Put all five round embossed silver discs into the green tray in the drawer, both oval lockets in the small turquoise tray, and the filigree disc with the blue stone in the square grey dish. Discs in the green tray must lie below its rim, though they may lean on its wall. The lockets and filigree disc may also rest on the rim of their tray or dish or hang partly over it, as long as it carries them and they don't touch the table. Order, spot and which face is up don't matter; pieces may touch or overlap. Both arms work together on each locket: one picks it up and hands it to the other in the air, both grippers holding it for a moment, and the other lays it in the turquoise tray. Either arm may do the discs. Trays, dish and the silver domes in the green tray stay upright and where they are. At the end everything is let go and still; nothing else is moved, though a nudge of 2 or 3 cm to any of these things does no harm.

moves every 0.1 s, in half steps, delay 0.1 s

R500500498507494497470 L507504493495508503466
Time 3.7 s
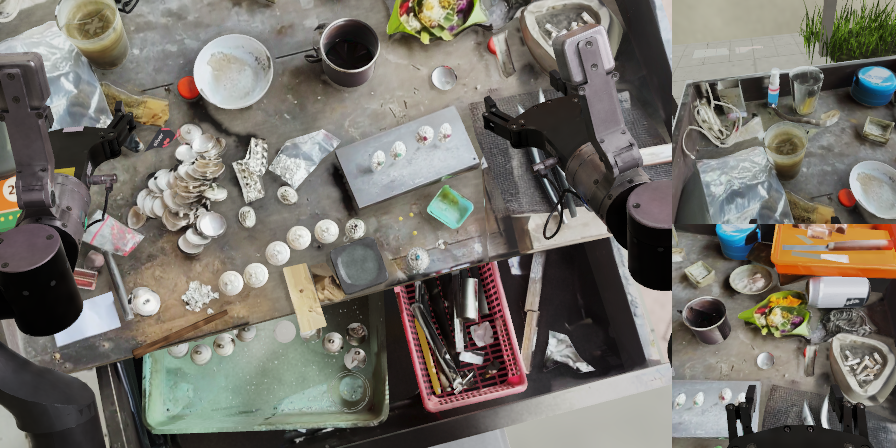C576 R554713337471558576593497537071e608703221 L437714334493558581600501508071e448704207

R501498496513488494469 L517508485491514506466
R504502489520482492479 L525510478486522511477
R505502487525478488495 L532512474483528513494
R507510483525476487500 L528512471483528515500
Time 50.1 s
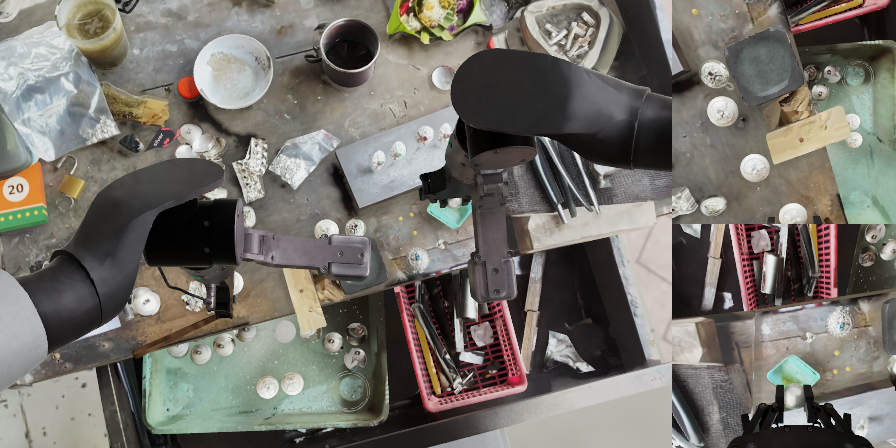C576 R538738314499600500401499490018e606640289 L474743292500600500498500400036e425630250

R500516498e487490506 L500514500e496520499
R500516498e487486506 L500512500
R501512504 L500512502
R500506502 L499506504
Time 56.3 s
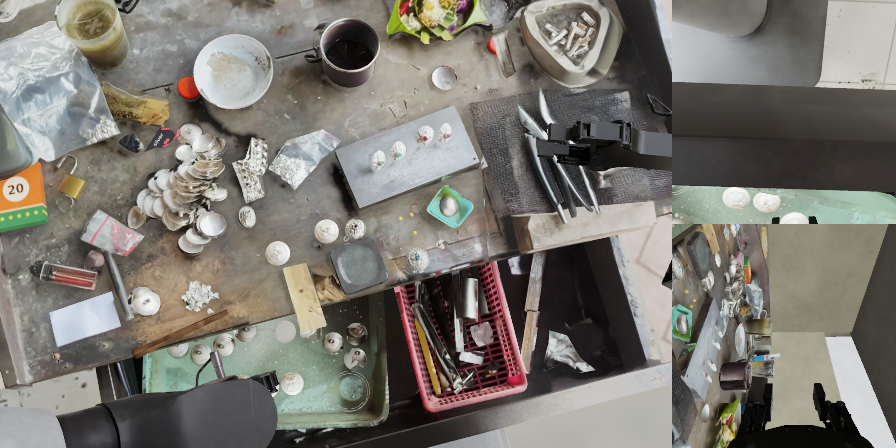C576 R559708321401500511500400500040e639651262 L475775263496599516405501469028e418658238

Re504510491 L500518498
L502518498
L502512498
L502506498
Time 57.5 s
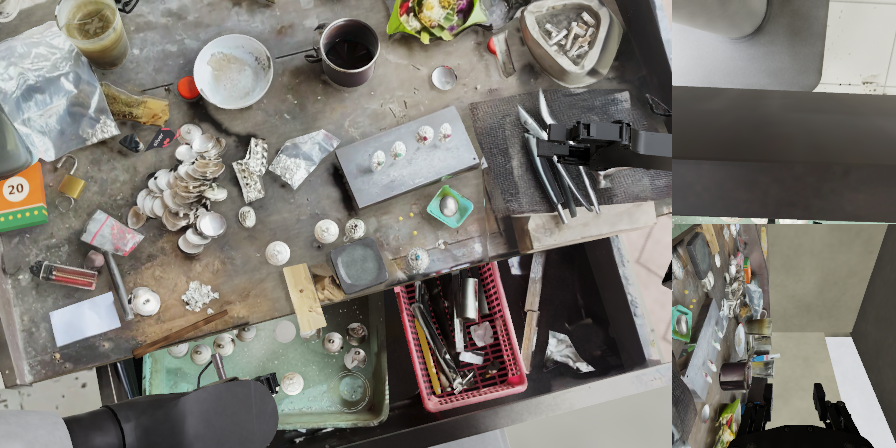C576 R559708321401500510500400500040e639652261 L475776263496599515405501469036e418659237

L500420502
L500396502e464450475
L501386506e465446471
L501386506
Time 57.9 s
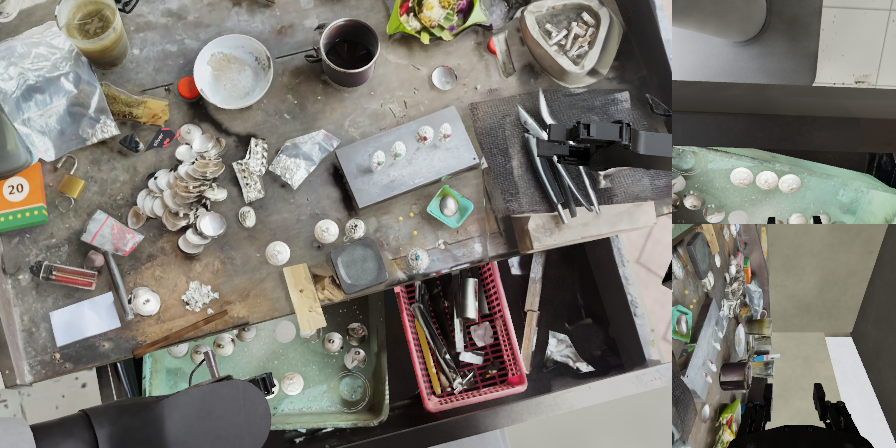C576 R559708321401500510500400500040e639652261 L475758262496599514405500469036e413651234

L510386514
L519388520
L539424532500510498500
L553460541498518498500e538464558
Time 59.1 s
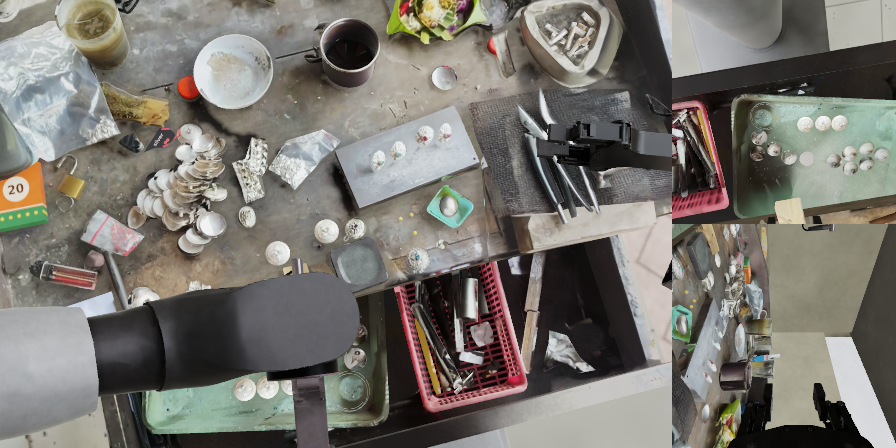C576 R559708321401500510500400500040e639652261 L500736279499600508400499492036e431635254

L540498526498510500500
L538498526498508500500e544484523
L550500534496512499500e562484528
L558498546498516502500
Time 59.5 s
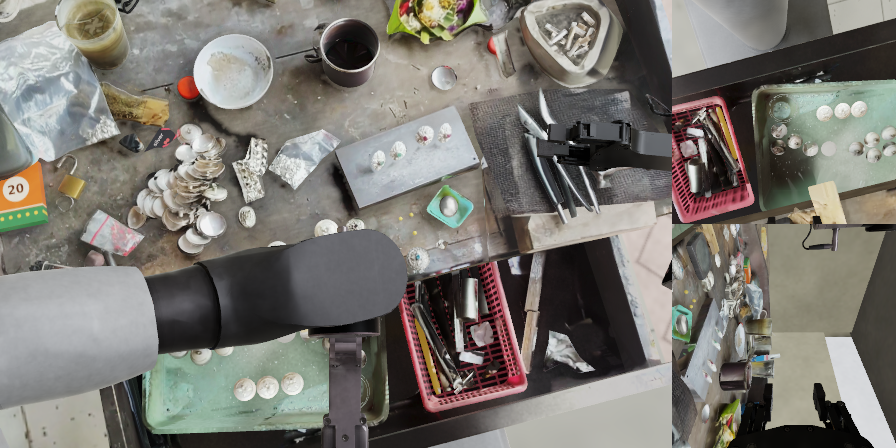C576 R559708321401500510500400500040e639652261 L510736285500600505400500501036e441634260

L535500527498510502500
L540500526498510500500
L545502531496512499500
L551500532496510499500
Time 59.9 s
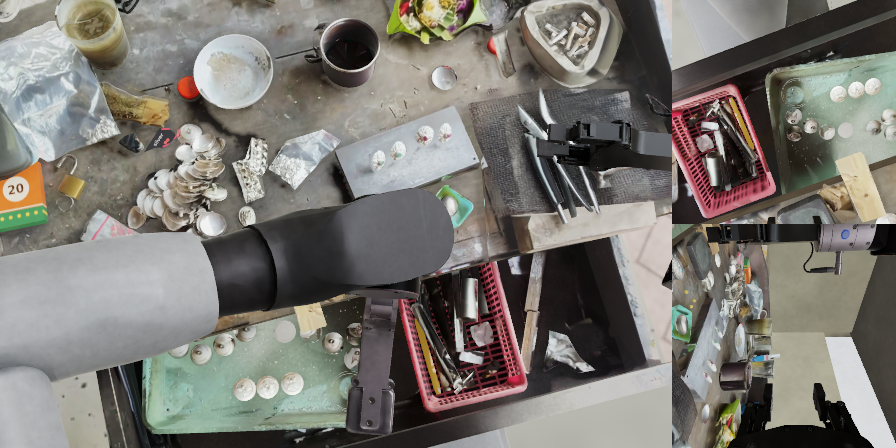C576 R559708321401500510500400500040e639652261 L519736292500600503400500510036e451635264

L540500526498508500500
L524500515
L520500512498504500500
L522500512498506500500
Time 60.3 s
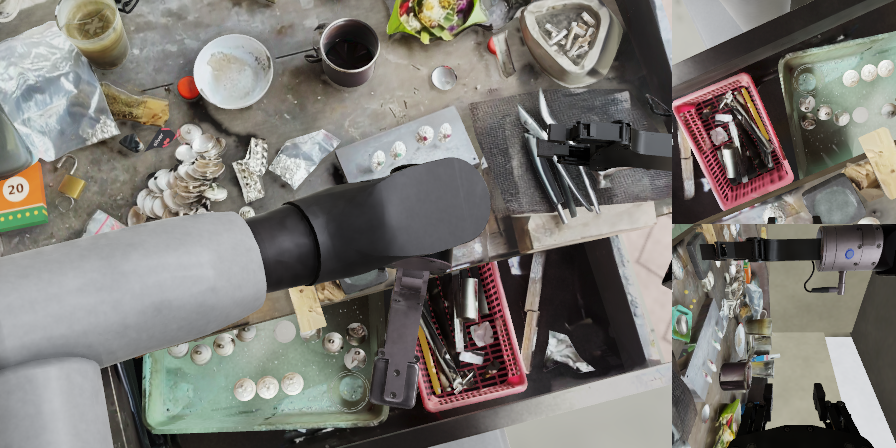C576 R559708321401500510500400500040e639652261 L524736296500600502401500514036e459636266

L520498512
L517500509498504500500
L515500507
L515500507498504500500
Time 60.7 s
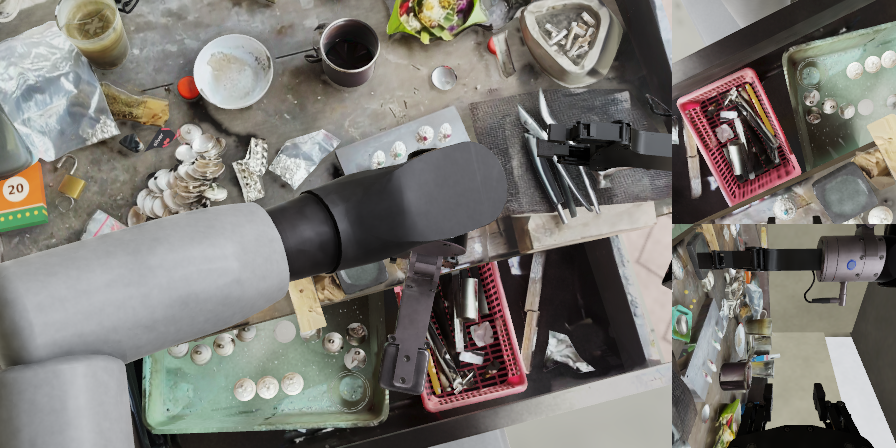C576 R559708321401500510500400500040e639652261 L528736298500600501401500517036e462638266

L515498507e510516500
L515498509e508518500
L510500502
hold
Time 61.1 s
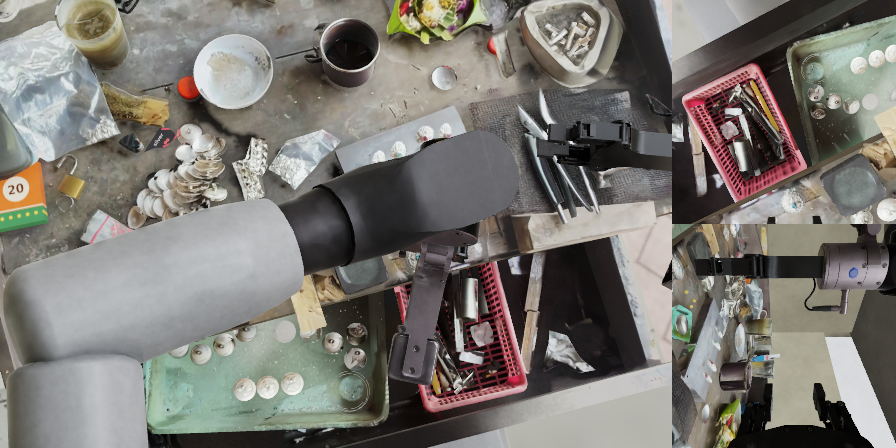C576 R559708321401500510500400500040e639652261 L530736299500600500402500518036e464640266

hold
hold
L500514500
L498526500
L498528498
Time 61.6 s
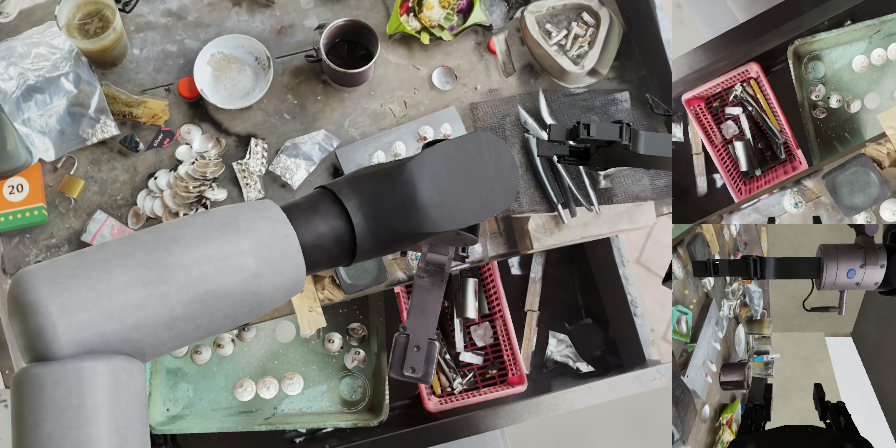C576 R559708321401500510500400500040e639652261 L530739299500600500402500519036e465641266

L498516498
L500514498
L500516500
L498516500e496524497
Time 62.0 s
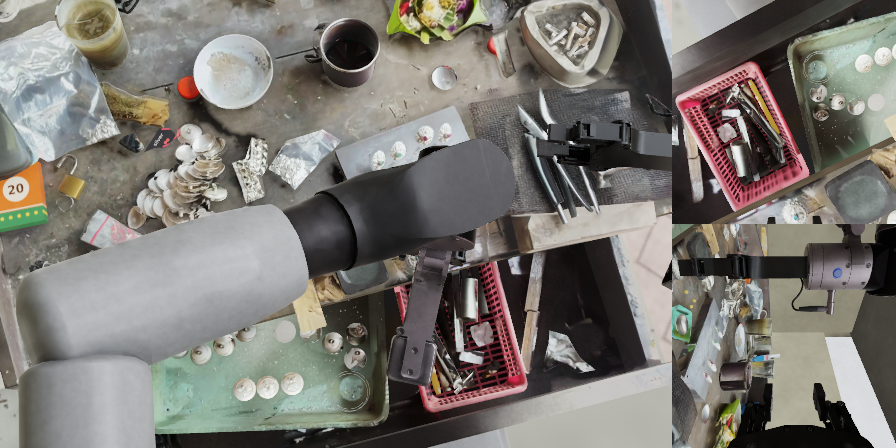C576 R559708321401500510500400500040e639652261 L530742299500600500402500519036e465644266

L498516500e494526497
L500516498
L498514500
L500508500
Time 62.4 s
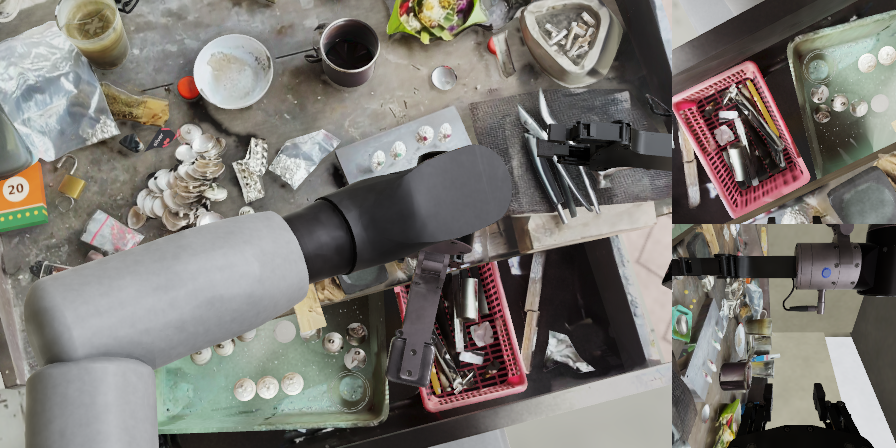C576 R559708321401500510500400500040e639652261 L530745299500600500402500518036e465647266

hold
hold
hold
hold
L500500500500502500465
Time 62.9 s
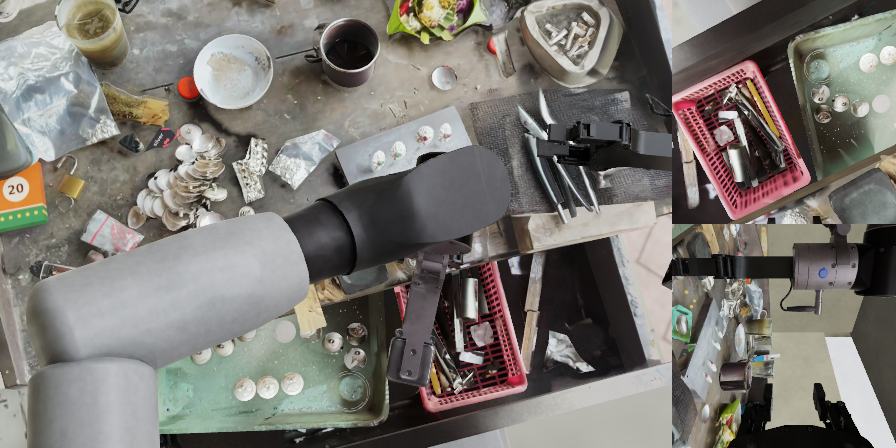C576 R559708321401500510500400500040e639652261 L530745299500600500402500518036e465647266

L500500500500502500465
L500500500500500500475
L500500500500500500475
L500500500500500500475
L500480500
L500462500
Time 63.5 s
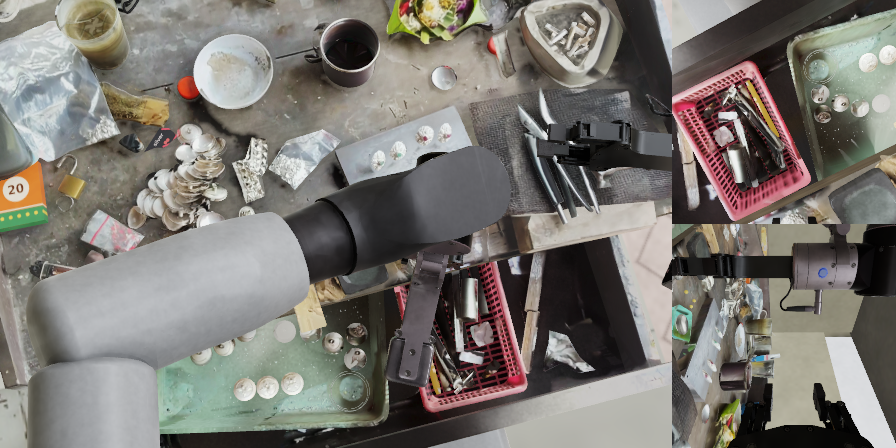C576 R559708321401500510500400500040e639652261 L530744298500600500402500519027e465646266

L499450504
L497450504
L497470504
L499488504
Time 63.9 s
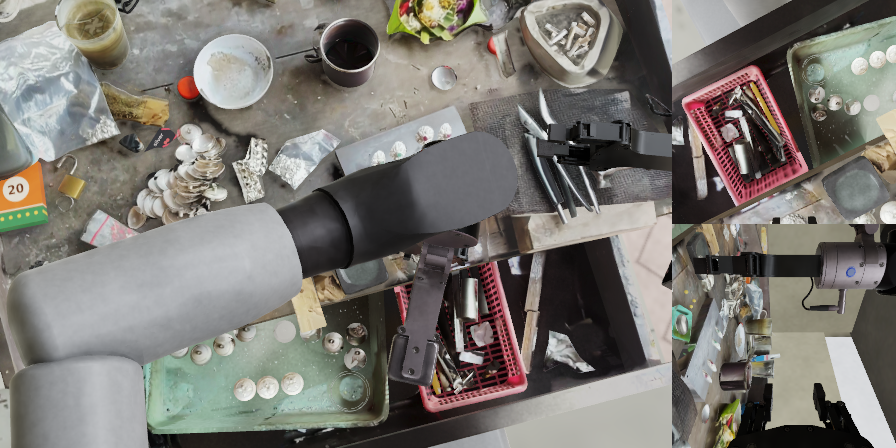C576 R559708321401500510500400500040e639652261 L530736299500600500402500519027e463643266

hold
hold
L482498499500490500490
L466498496500482500490
L448498494500474500490
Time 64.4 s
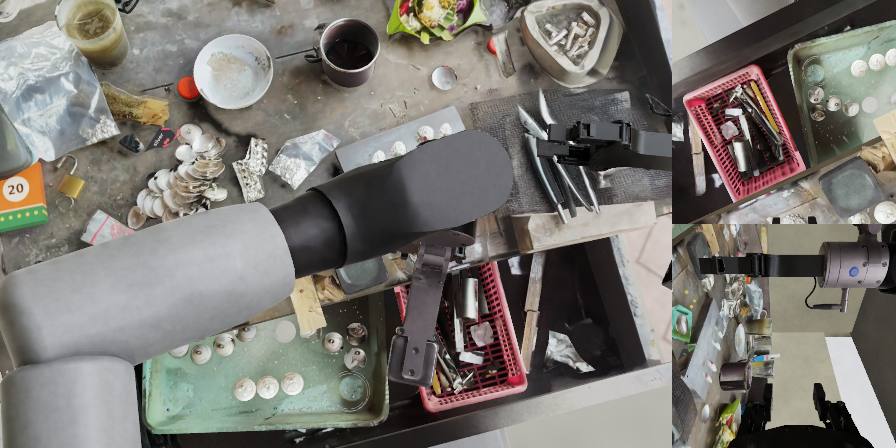C576 R559708321401500510500400500040e639652261 L527736299500600500401500513027e460641266

L443498491500468500490
L460500494500480500490e469478494
L469504494500482500490e478476496
L464504497502478502490
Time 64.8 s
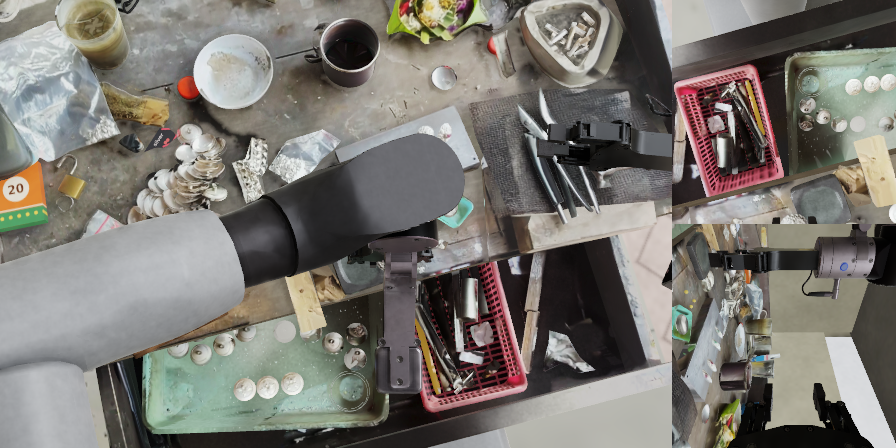C576 R559708321401500510500400500040e639652261 L519736297501600500400501495027e452640264

L462506495500480500490
L476512495500490500490
L488518498
L494520497e506496501
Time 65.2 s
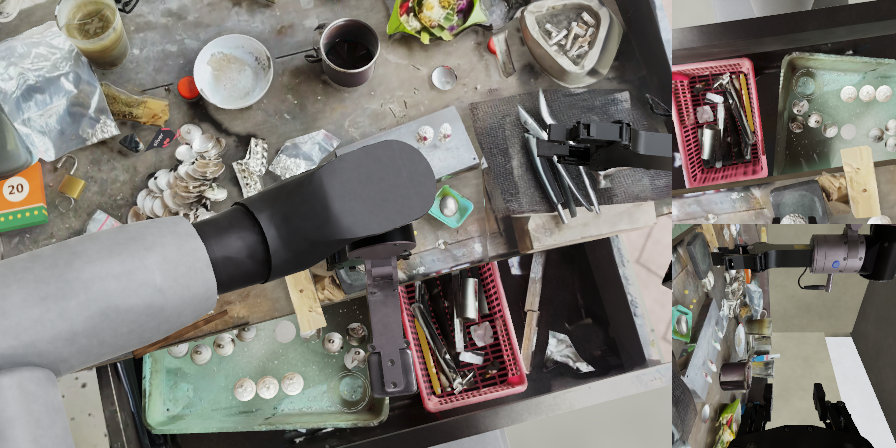C576 R559708321401500510500400500040e639652261 L514738296500600500401500486027e449639263

L494518499500498500490e506494501
L494514501
L496512501
L496514499
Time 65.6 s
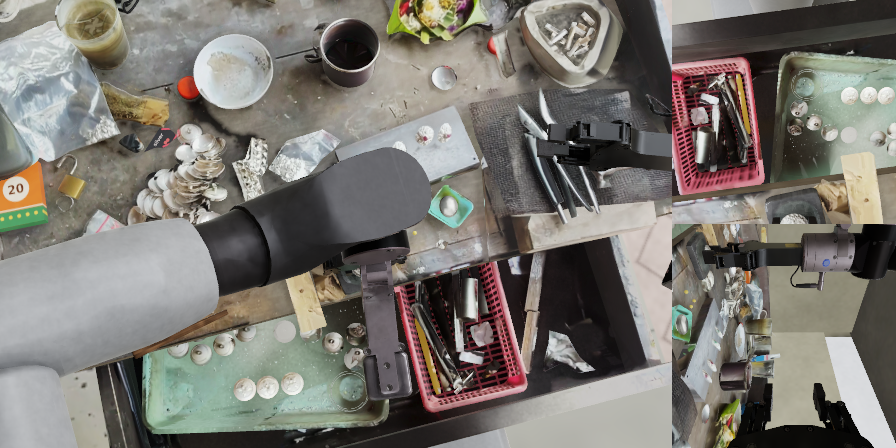C576 R559708321401500510500400500040e639652261 L513741296500600500401500485027e450639263

L496510499
L498506498
hold
hold
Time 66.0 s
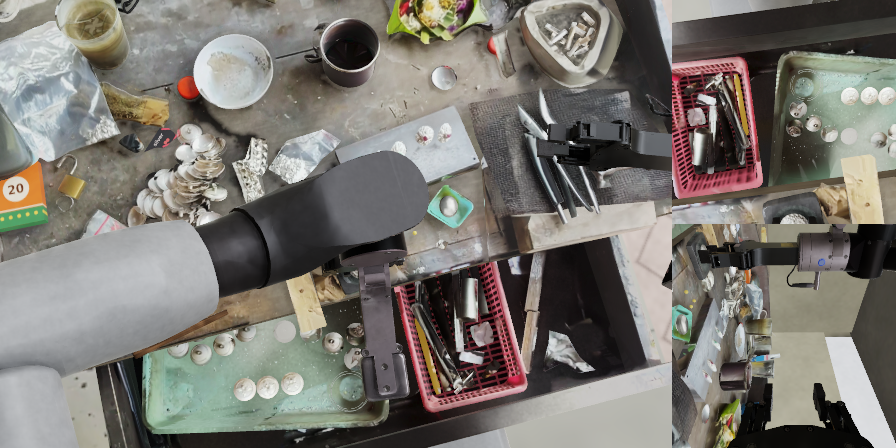C576 R559708321401500510500400500040e639652261 L512742296500600500401500486027e450639263

hold
L500500500500498500514
L500498500500498500511
L500482500500498500508
L498466502
L494462511500490500500
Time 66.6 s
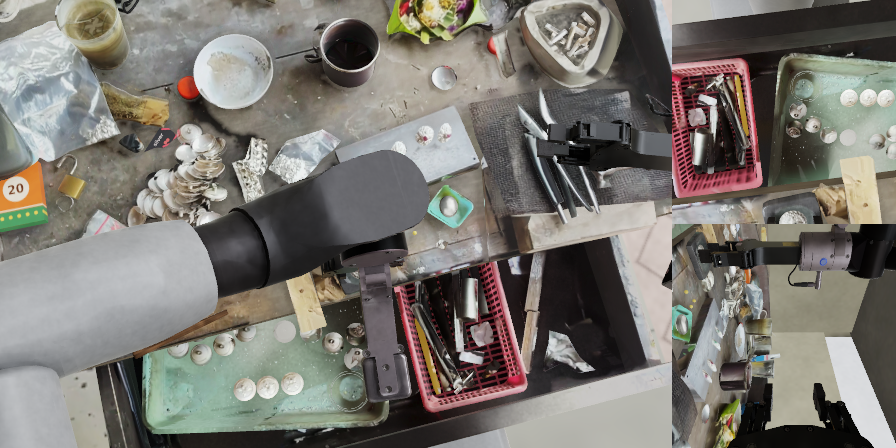C576 R559708321401500510500400500040e639652261 L512740296500600500401500484036e449638263

L489466514500480500500
L489478516502470500500
L489488516502466500500e498484500
L489496512500466500500e500486500
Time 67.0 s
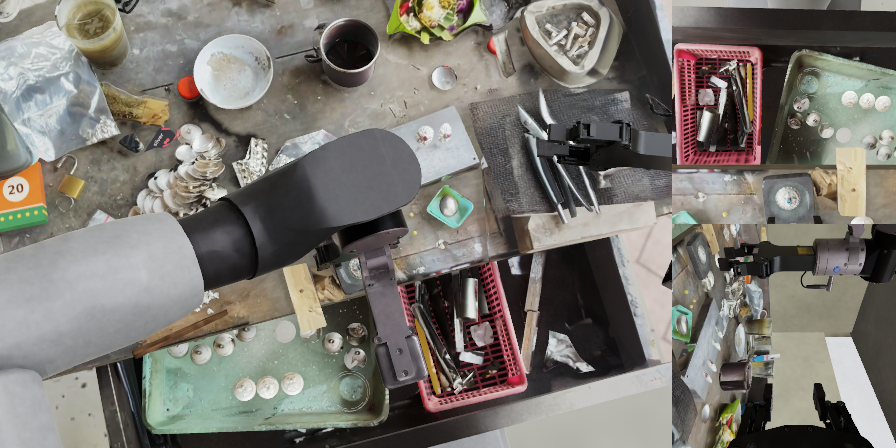C576 R559708321401500510500400500040e639652261 L510735298500600500406500465036e447636263

L486498518502466500500
L487500516500466500500
L485500515500464500500
L486502518500464500500
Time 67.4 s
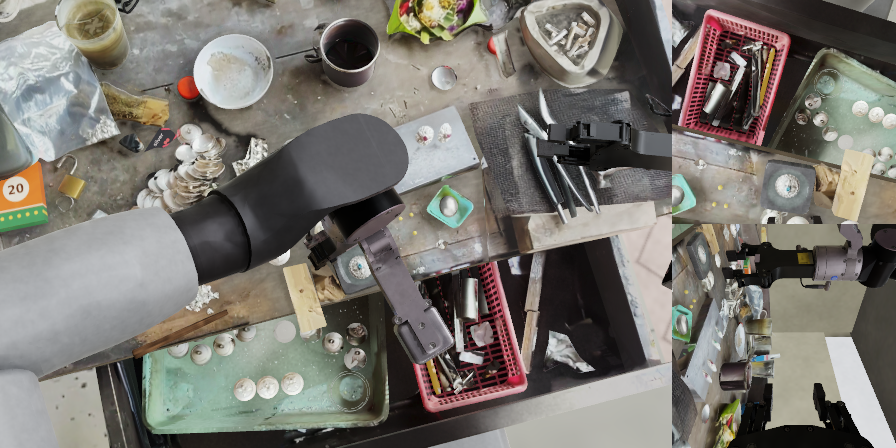C576 R559708321401500510500400500040e639652261 L507735302500600500418500443036e447635262

L487502516500464500500
L487502516500464500500e500494500
L487502514500466498500e502492500
L489500514502480500500
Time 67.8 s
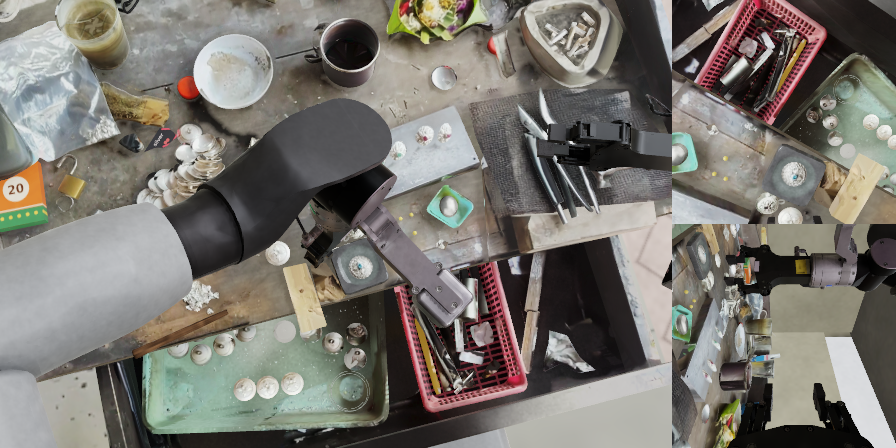C576 R559708321401500510500400500040e639652261 L505736305500600500436500423036e446636262

L490500510500482500500
L490500510500476500500
L492500511500476500500
L494500511500478500500
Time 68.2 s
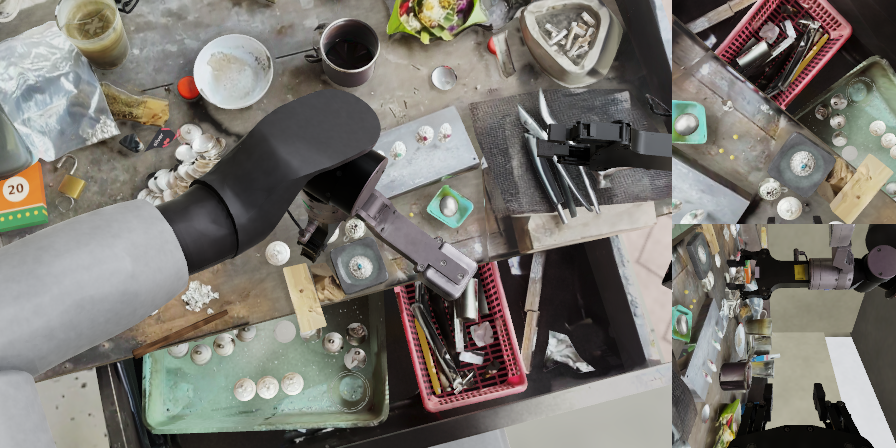C576 R559708321401500510500400500040e639652261 L503736306500600500448500415036e446636262

L492500511500478500500
L495500505500488498500
hold
Le506492501
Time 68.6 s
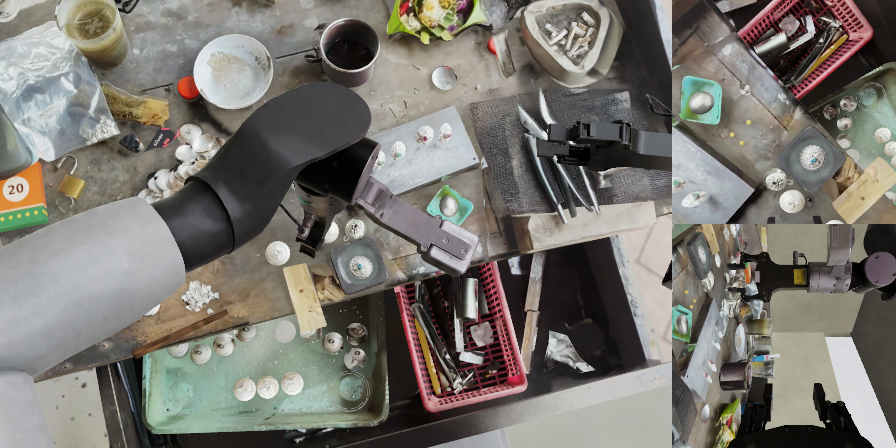C576 R559708321401500510500400500040e639652261 L502736308500600501456501410036e446637262

Le507492503
hold
hold
hold
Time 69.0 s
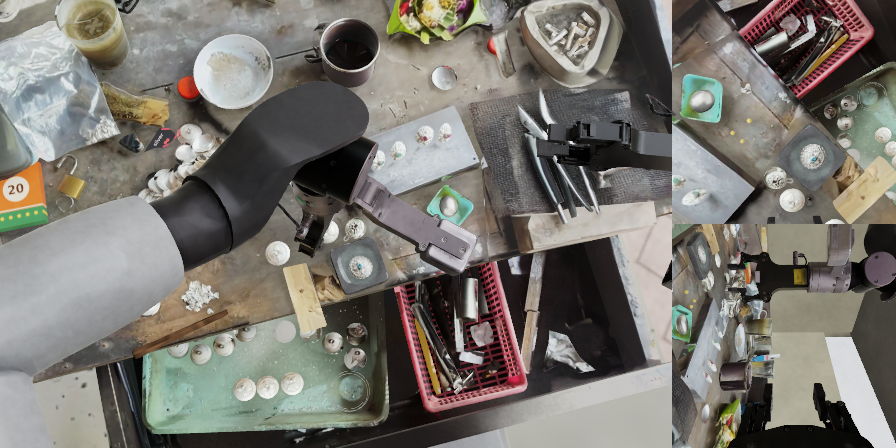C576 R559708321401500510500400500040e639652261 L502736308500600501456501410036e446636262

hold
L502514500
L502526500
L500530498
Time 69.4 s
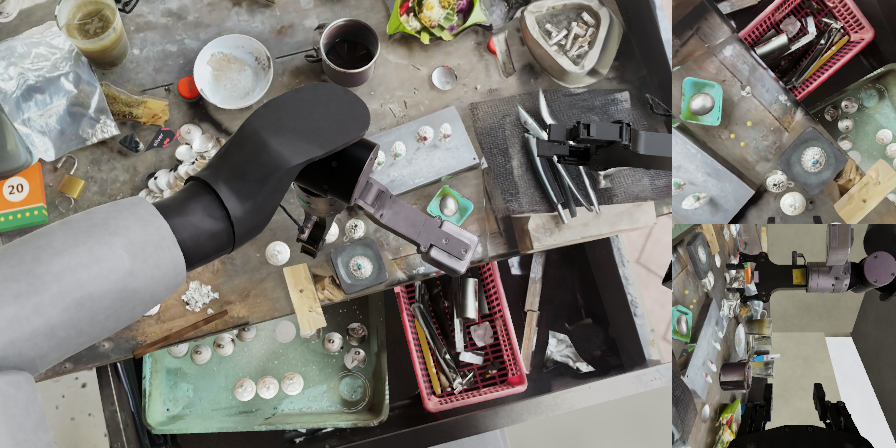C576 R559708321401500510500400500040e639652261 L502738308501600501456501410036e446637262

L500518500
L500514500
L500516502
L498518500
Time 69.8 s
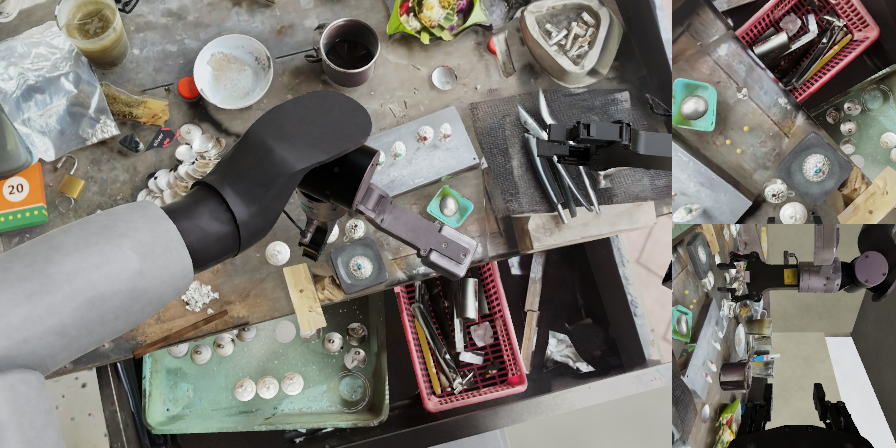C576 R559708321401500510500400500040e639652261 L503742308501600501456501410036e447639263

L498518500
L500516500
L500516500
L498510502
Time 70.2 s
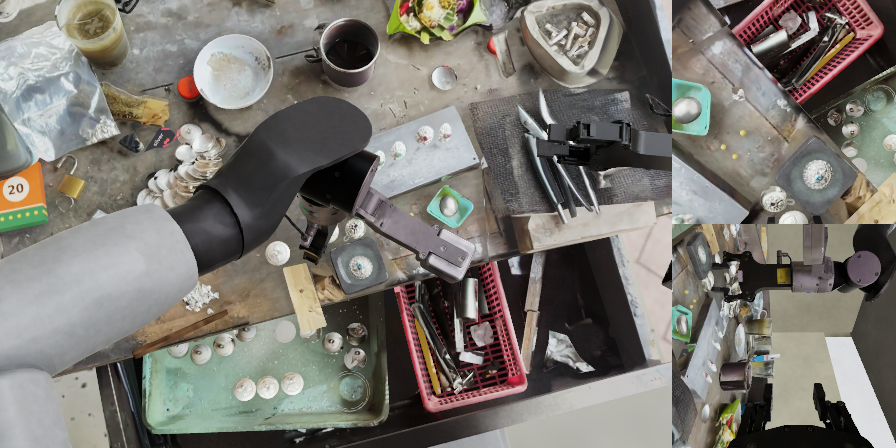C576 R559708321401500510500400500040e639652261 L503745307501600501456501410036e448641263

L498506502
hold
hold
hold
